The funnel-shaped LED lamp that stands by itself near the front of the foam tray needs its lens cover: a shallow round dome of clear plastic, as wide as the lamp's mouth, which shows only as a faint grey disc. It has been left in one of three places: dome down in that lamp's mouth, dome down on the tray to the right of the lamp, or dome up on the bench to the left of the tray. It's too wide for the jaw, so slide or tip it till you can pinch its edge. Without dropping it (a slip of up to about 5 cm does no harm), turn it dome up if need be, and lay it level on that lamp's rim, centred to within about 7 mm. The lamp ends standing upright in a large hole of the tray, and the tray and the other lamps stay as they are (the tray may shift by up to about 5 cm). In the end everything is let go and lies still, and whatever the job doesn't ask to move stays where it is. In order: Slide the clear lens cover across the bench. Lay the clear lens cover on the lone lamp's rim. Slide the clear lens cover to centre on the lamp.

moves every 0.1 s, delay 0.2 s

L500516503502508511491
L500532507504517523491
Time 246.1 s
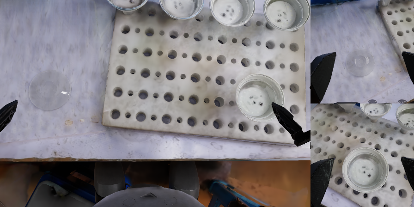C580 R568614276468560574592501538082e582605209 L429615275528558577594499467082e418609208

L500542510506523533485
L503540512508526535490
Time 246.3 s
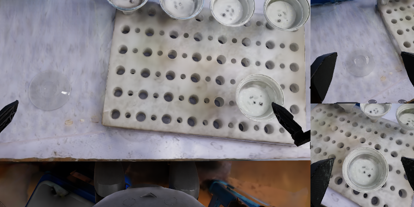C580 R568614276468560574592501538082e582605209 L428621276528560575592506461075e419610206

L503542512508527535485
L503544511507527535490
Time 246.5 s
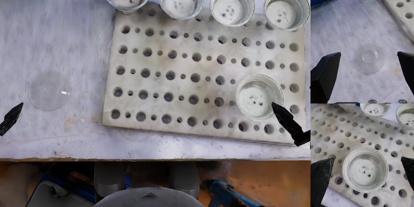C580 R568614276468560574592501538082e582605209 L428628278527563573582525449066e420612203

L503544511507527535485
L501545510506525535490
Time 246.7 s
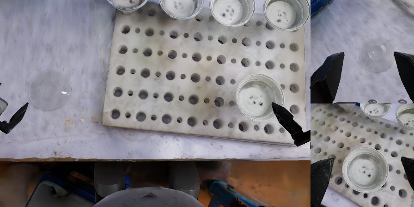C580 R568614276468560574592501538082e582605209 L429635279526565571566542438057e420612202

L502546509506526534485
L502547509505526534490
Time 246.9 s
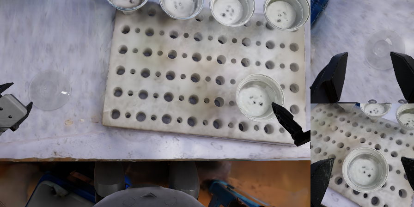C580 R568614276468560574592501538082e582605209 L429643281522568570546556431048e420612203

L502547508505526533485
L501549507505525534489
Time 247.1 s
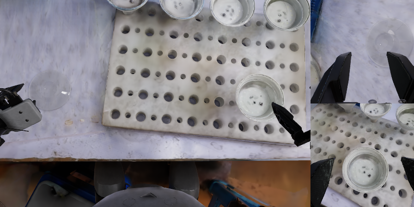C580 R568614276468560574592501538082e582605209 L429651284519569570523566429039e419611205

L501535501502516522494
L500521497499508511500
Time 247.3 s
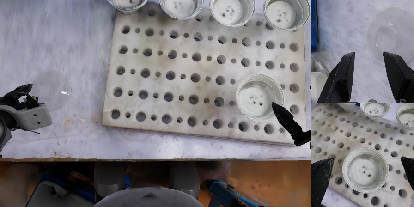C580 R568614276468560574592501538082e582605209 L429658286515570570499571430030e419612209

L500507496499503503500
hold
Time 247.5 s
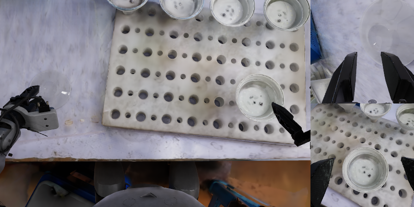C580 R568614276468560574592501538082e582605209 L429662286513571569490571430029e419612211

L501497502
L501497502
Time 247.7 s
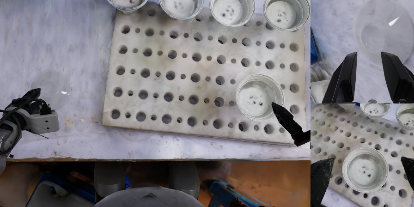C580 R568614276468560574592501538082e582605209 L429664285514572568488570429029e419612211

L501498502
L501498502
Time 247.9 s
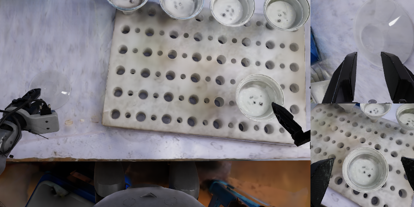C580 R568614276468560574592501538082e582605209 L429663285513572568487570429029e419612211

L501498501
hold
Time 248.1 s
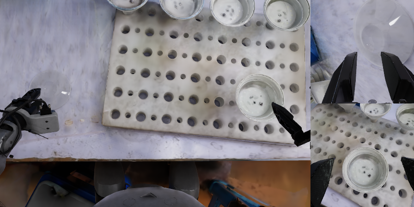C580 R568614276468560574592501538082e582605209 L429663285513571569487570430029e419612211

hold
hold
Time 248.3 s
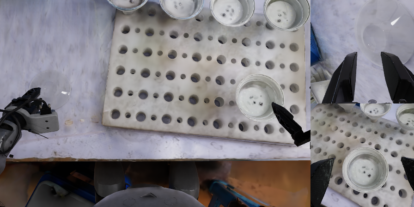C580 R568614276468560574592501538082e582605209 L429663285513571569487570430029e419612211

hold
hold
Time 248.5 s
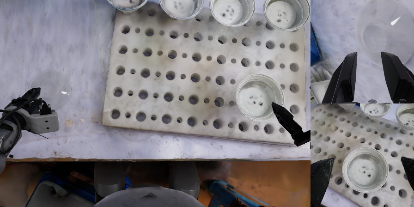C580 R568614276468560574592501538082e582605209 L429663285513571569487570430029e419612211

L503502510
L505503520
L504508524
L502514520496498501500
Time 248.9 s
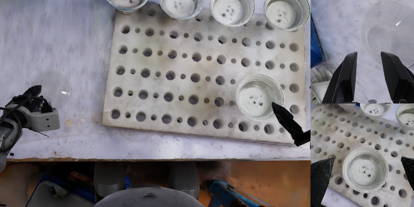C580 R568614276468560574592501538082e582605209 L431661290515568571486573433029e419615213

L502519520496498501500
L503523521496499501500
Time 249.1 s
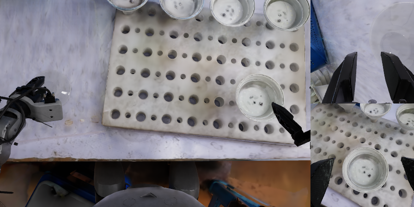C580 R568614276468560574592501538082e582605209 L432662295515569571487573432029e420618217

L500522512496499501500
L498519503497500502500
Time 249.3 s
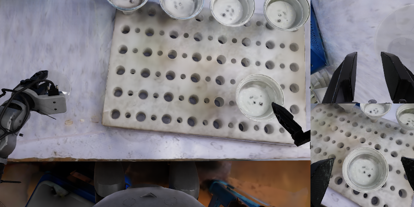C580 R568614276468560574592501538082e582605209 L433664299515569571488572432029e421622221

L498515498
L500513500
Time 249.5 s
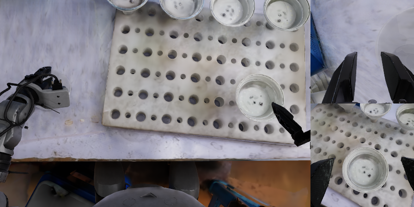C580 R568614276468560574592501538082e582605209 L433668300514571569488570430029e422624223

L500509497
L500508492
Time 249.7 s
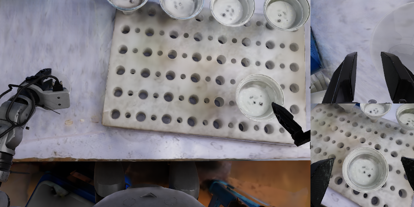C580 R568614276468560574592501538082e582605209 L433669301514570570487572431029e423624223

L500507476497500500500
L501507463496500500500
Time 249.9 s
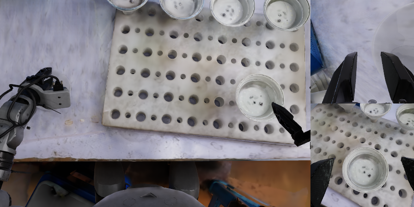C580 R568614276468560574592501538082e582605209 L433669301514569571487573433029e423624222

L503506456496500500500
L505506455497500499500
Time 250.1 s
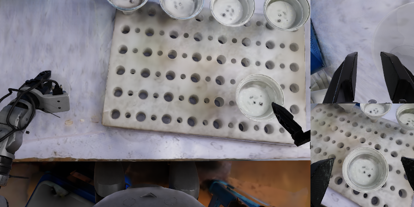C580 R568614276468560574592501538082e582605209 L432669295513568572486573433028e421622218

L506505455497500498500
L505505455497500498500
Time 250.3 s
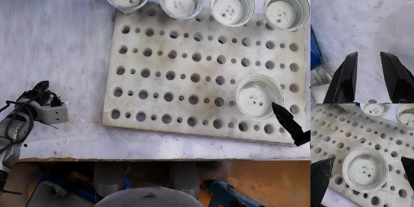C580 R568614276468560574592501538082e582605209 L432669288512568572485573433028e420619213

L504505455497500498500
L503505455497500498500
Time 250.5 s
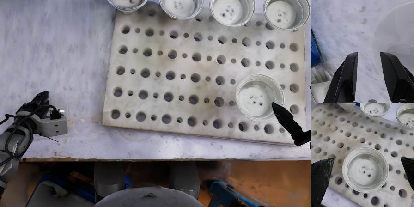C580 R568614276468560574592501538082e582605209 L432669281512568572485573433028e419614208

L503505455496500499500
L502505455496500499500
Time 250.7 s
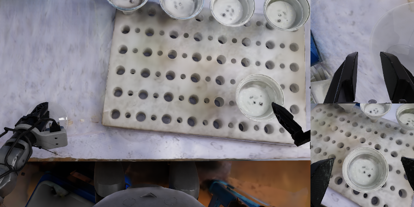C580 R568614276468560574592501538082e582605209 L432669274513568572486574434027e420610204

L502505462497500500500
L501505468497500500500
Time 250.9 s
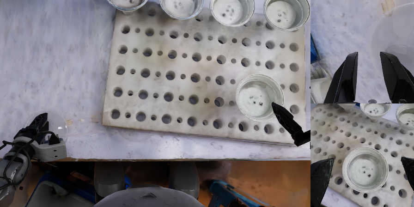C580 R568614276468560574592501538082e582605209 L433669266513568572486573433027e420606200

L501506477497500500500
L501506482496500500500
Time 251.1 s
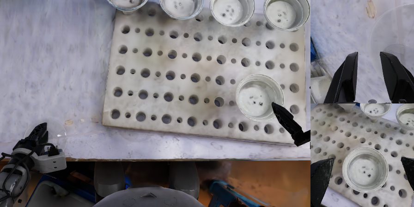C580 R568614276468560574592501538082e582605209 L433669263513568572486573433027e421605197

L501498487496499500500
L501490489496499499500
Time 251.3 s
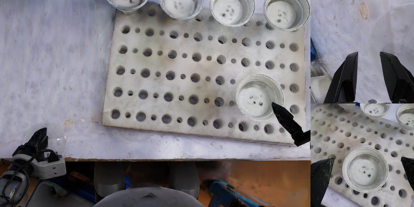C580 R568614276468560574592501538082e582605209 L433669260513568572485573433027e422603195

L500486492
L500485497
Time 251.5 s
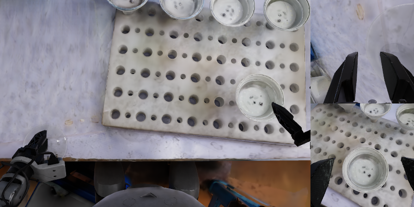C580 R568614276468560574592501538082e582605209 L433668258513570570485571431028e422602194

L497492483507498498500
L495499470515498496500
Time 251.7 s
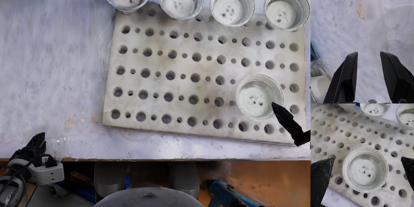C580 R568614276468560574592501538082e582605209 L433665257513570570485571431028e423600192

L493504459519498496500
L494508454518499496500
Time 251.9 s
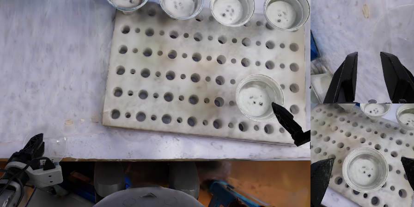C580 R568614276468560574592501538082e582605209 L432663255513566574487575436028e425599189

L495508453518499495500
L496509454517499495500
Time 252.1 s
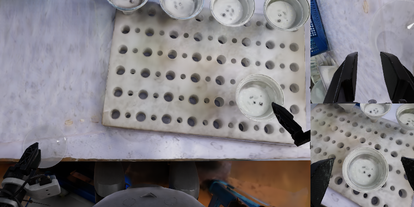C580 R568614276468560574592501538082e582605209 L430663248513552585489586449028e428602183

L499509464510499496500
L500514468508499496500
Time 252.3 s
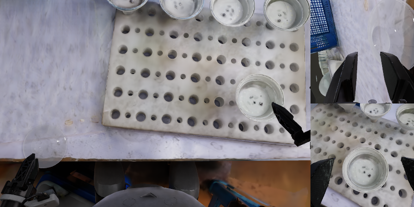C580 R568614276468560574592501538082e582605209 L429663242514539591491592462028e431605181

L500516473509499496500
L499519473508499496500
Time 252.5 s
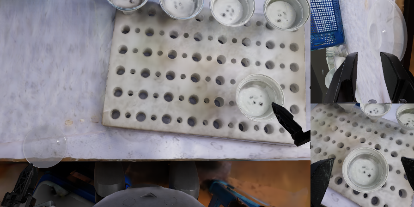C580 R568614276468560574592501538082e582605209 L429663239515533593492594468028e432607180

L501520475505499496500
L502519480503499497500
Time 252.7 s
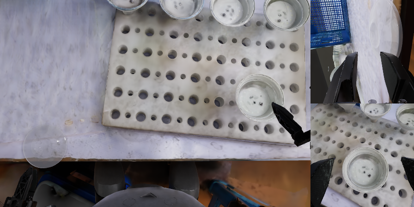C580 R568614276468560574592501538082e582605209 L428665236515523596494597478028e433613180

L503518483502499497500
L503516485501500497500
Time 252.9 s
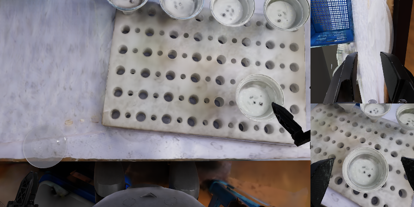C580 R568614276468560574592501538082e582605209 L428667235516517597495599484028e434617180

L503515485500500497500
L503514486500500497500
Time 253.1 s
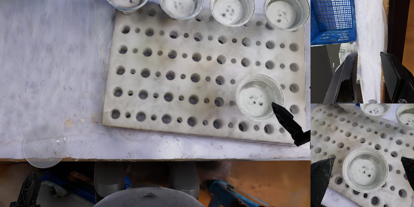C580 R568614276468560574592501538082e582605209 L428669234516513598496599488028e434621181

L503514486500499498500
L504513487499499498500
